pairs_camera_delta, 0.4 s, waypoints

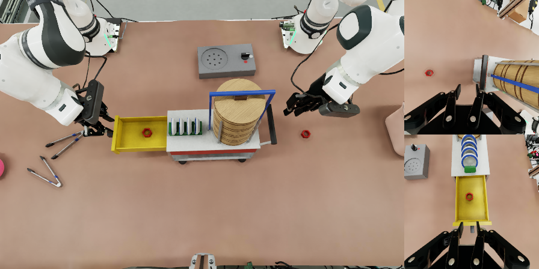R -317 -31 763, 33 33 88, 2 93 -36, 39. L 305 -76 756, -37 40 84, -92 -3 -39, 45. Camera 933, -2 -35 -94

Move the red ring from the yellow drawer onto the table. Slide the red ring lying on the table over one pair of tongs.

R: position x=+106 y=-3 z=+13 rotation rx=-0.1 ry=-17.3 rz=+6.3 grip=+7 | L: position x=+82 y=+5 z=+97 rotation rx=-13.6 ry=+15.6 rz=-22.7 grip=+5
